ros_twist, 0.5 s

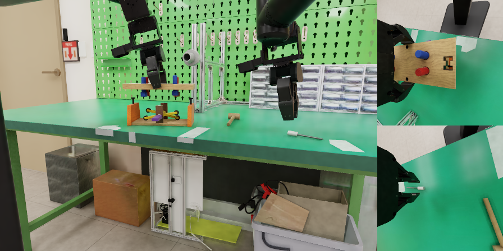R 487 -398 62, -3 -16 -99, 98 -19 0, 31. L 503 31 127, 7 -21 -97, 95 32 -1, 96. Camera -280 -426 172, 90 40 -19, 41 -91 0

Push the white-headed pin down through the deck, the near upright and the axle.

right_twist: {linear: {x: 0.000, y: 0.000, z: 0.000}, angular: {x: 0.00, y: 0.00, z: 0.00}}
right_gripper: {position: 0.032}
left_twist: {linear: {x: -0.002, y: -0.003, z: -0.033}, angular: {x: 0.00, y: 0.00, z: 0.00}}
left_gripper: {position: 0.054}
